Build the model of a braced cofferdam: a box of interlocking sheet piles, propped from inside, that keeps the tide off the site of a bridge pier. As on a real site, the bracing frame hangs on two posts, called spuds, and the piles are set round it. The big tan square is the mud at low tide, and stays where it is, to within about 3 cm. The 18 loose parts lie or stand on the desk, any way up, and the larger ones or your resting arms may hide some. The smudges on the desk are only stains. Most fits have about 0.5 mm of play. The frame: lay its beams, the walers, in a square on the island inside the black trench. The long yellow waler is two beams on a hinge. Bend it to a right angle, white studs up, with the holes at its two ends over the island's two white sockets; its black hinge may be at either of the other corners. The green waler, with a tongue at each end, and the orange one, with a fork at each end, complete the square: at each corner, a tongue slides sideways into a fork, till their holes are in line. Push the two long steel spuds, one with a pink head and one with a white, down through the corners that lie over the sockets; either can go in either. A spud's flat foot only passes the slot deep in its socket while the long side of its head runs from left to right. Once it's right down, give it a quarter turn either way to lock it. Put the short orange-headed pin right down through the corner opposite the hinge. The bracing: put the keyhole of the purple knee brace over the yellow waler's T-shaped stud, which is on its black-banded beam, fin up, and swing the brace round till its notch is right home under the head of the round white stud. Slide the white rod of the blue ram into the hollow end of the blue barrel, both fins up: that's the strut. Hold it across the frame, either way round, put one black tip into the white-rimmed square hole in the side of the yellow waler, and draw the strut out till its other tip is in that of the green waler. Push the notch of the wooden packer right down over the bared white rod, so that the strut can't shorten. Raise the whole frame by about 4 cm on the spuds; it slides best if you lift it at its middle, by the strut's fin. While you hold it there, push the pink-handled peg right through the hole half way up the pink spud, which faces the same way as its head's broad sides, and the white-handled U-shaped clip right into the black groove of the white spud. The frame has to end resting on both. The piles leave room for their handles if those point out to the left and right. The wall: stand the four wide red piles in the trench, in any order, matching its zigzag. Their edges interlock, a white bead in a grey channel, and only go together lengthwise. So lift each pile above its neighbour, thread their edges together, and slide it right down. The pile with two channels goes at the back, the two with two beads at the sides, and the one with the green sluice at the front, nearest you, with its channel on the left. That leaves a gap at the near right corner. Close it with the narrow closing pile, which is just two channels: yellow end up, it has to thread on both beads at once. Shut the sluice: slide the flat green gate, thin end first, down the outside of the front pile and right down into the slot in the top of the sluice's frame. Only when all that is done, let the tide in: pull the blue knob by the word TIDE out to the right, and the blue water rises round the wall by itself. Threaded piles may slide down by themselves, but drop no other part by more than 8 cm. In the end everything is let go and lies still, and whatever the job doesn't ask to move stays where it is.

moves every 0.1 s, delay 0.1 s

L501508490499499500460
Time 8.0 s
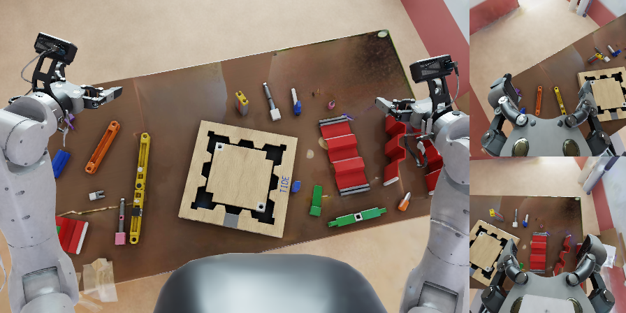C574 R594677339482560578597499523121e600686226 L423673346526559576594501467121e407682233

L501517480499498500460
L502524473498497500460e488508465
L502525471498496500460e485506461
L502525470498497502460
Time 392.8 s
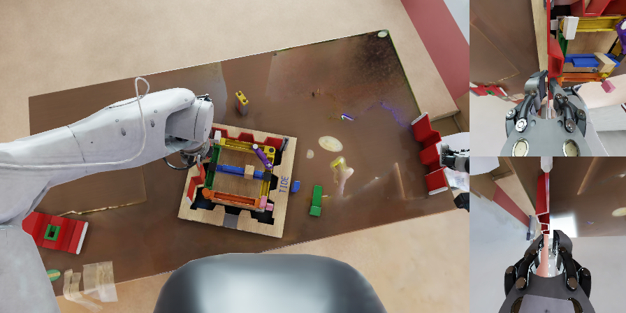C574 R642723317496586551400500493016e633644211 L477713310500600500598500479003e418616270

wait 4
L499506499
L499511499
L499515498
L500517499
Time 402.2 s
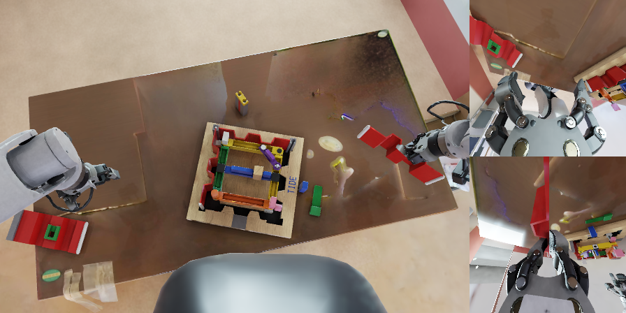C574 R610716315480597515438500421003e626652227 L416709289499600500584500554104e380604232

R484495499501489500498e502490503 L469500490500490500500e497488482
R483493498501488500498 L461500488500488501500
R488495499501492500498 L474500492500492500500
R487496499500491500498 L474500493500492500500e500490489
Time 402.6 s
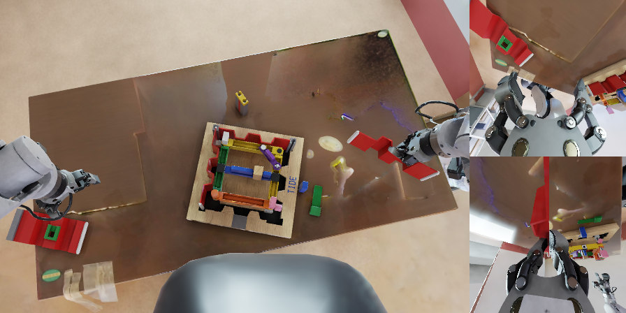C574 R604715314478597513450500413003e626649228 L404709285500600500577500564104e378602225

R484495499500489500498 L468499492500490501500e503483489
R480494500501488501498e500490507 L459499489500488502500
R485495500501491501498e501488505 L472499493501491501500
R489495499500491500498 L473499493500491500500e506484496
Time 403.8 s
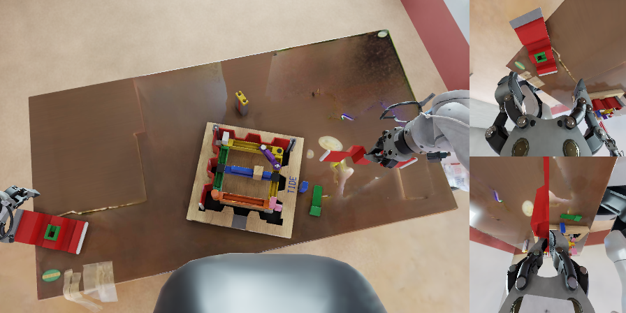C574 R587712311473596502490499401003e622620239 L372712274500600501547499588104e379594217

R484496498500489500498 L480525494500490501500
R481495497500487499498 L477530491499488500500
R487496498500491499498 L484521493499491500500
R485496498500490500498 L486523495500491500500
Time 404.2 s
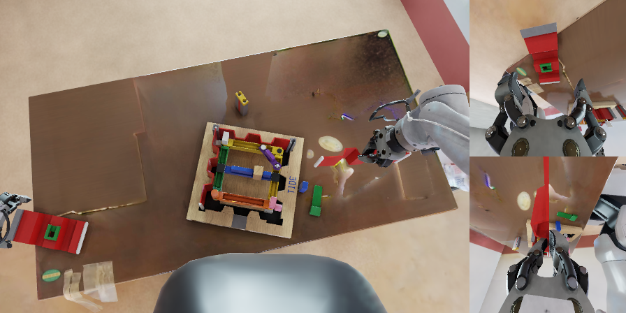C574 R582710310475597498505500400003e615611244 L363722271499600500534500594104e376602217

R483496497500487500498 L486528497500490500500
R480495497500486500498 L485534493499489500500e492531499
R476494496500484500498 L490530497500493500500e494528498
R472494495500481500498 L495526498
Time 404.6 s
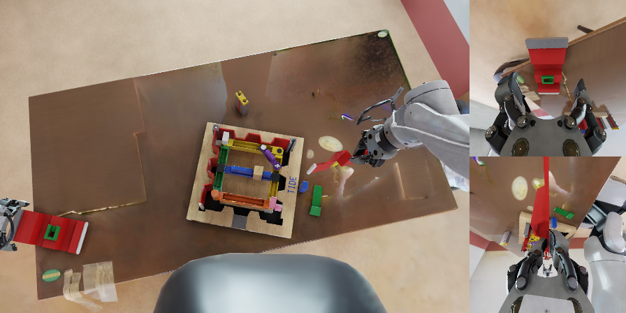C574 R575709309475597494523500403003e610607248 L359733269500600500521500598104e373612216

R469494495500479500498 L498515498
R469494495500479500498 L499505499
R468494495500480501498e473487514 L497499501
R468495493499480501498e469485514 L497499501
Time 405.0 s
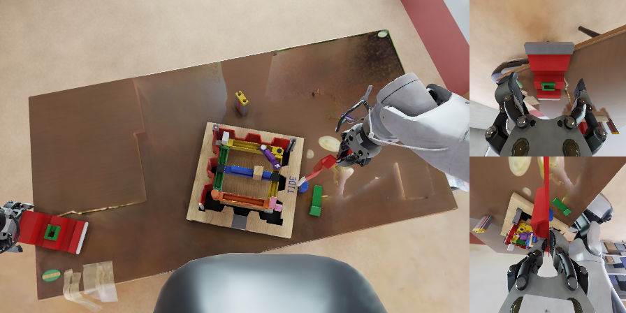C574 R564706307478597488549500413003e603604252 L358738269500600500520500598104e371619215

R472494494499479499498 L497500501
R471493495500479499498 L498500500e502495506
R470494496500479500498 Le502493507
R469495494499479501498e462486510 L497499499
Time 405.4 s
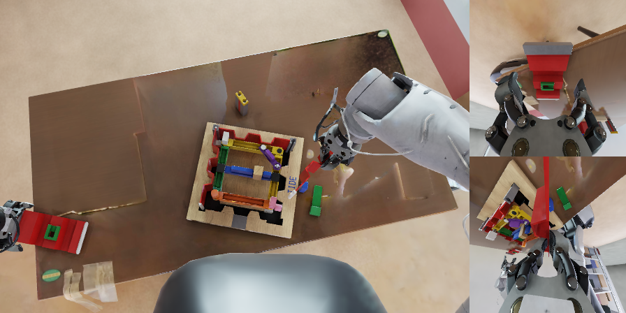C574 R554704304483597482572499431003e592599256 L358738269500600500519500598104e372618215

R470495495500480501498e458485509
R474494495500480498498
R473494496500479499498
R471495495500480500498
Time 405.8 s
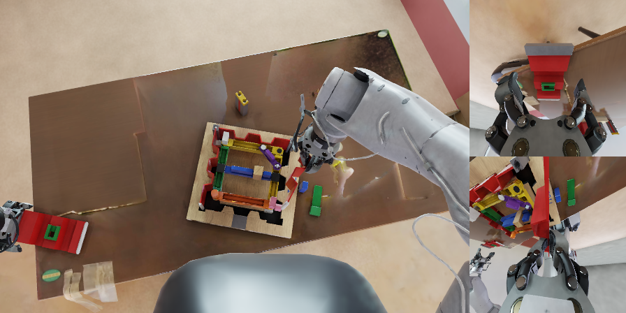C574 R542702302489597477589500454003e579595259 L358738269500600500520500598104e372617216

R481498496500488500498
R483502496499490500498e480499503 Le502495506
R484504496499489500498e480501503 Le502494506
R484504495499489500498 L498500498
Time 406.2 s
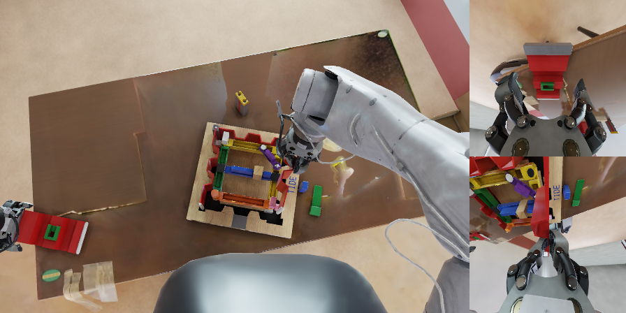C574 R536701301492597476595500469003e572595260 L358738269500600500519500598104e372617217

R489503496499493500498
R494506498500497500498
R497508498
R498509497
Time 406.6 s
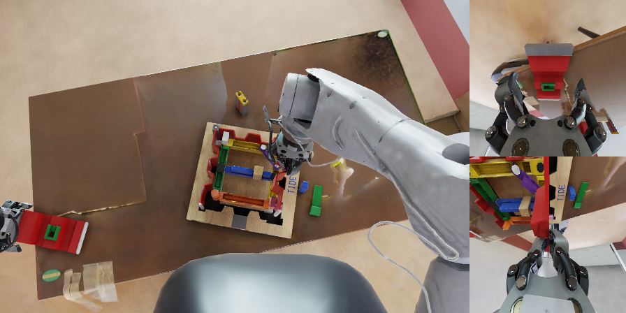C574 R531702301495597475598499479003e567595261 L358738269500600500520500598104e372616218

R497509496
R497509497
R498508497
R498505498
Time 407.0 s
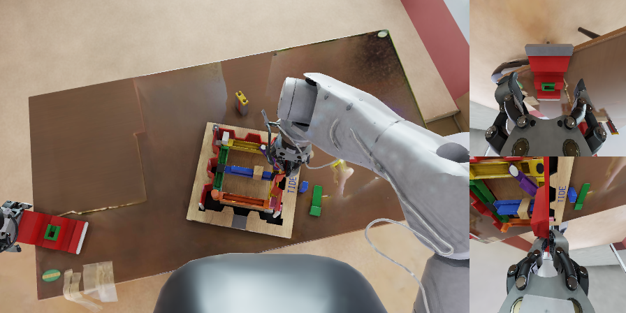C574 R531706300496597475598499479003e567597262 L357738269499600500520500598104e372616218

R498503498 Le502497505
R498501499 Le502497505
R499501499
R499501498
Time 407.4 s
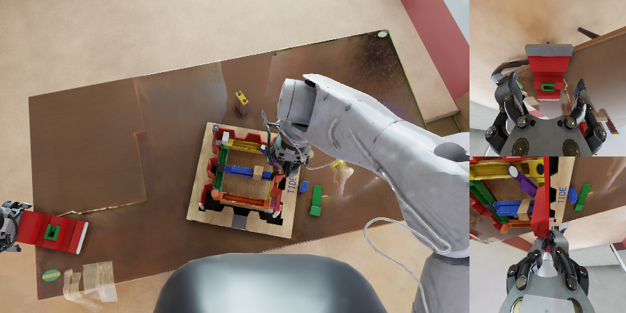C574 R531707300496597476598499479003e566598263 L357738269499600500520500598104e373615219

R499501497
R499501498
R499501498
R499501498
R499500498
R499500498
R499500498
R499500498
hold
R499503497498499500498
R500505495
R500504497
R500502498
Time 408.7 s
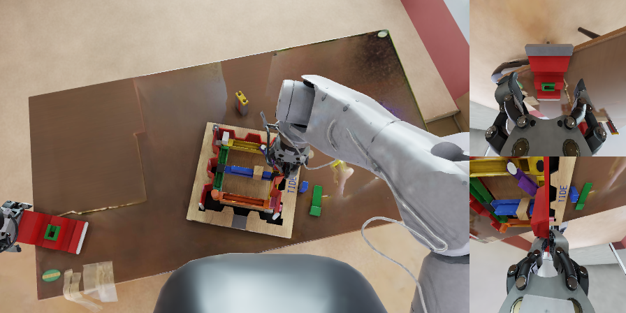C574 R531708300496596474598499480003e566599263 L357738269499600500520500598104e373615219

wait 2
R500503499
R501505499
R501506499
R500506500
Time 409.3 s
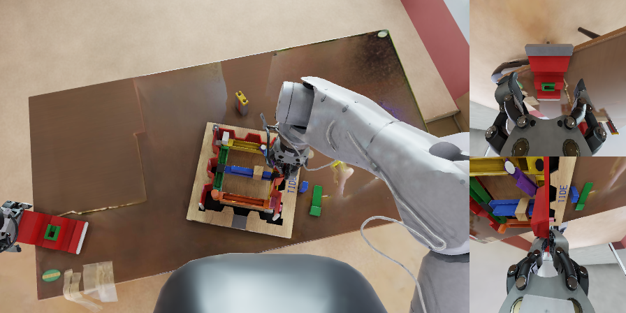C574 R531709299496596474598499480003e566599263 L357738269499600500520500598104e373615219

R500505500
R500505500
R500505500
R500506500
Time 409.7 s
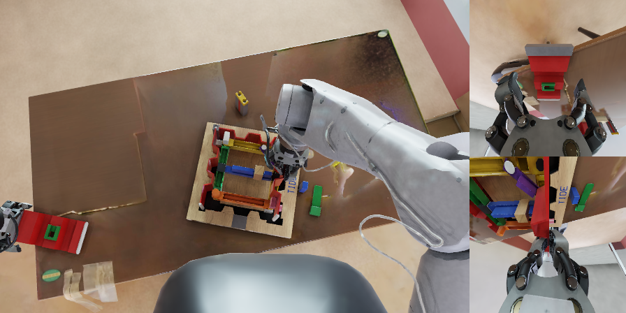C574 R531711299496596474598499480003e566600264 L357738269499600500520500598104e373615219

R500504500
R500504500
R500503500
R500503500
R501504500
R501504500
R500503500
R500503500
R500503500
R500503500
R501504500
R501504500
R500503500
R500499500
R500495500
R500491500
R501488500
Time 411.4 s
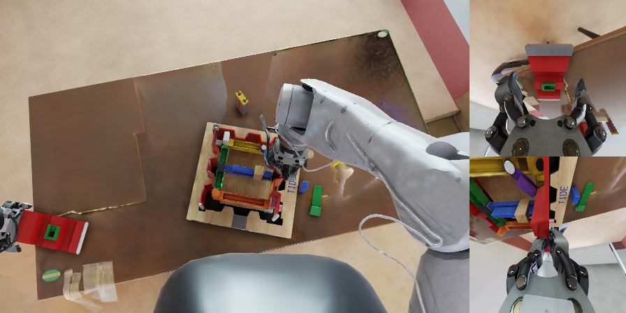C574 R531710299496596473598499480003e566600264 L357738269499600500520500598104e373615219

R501487500
R501487500
R506492500500499501498
R510496500
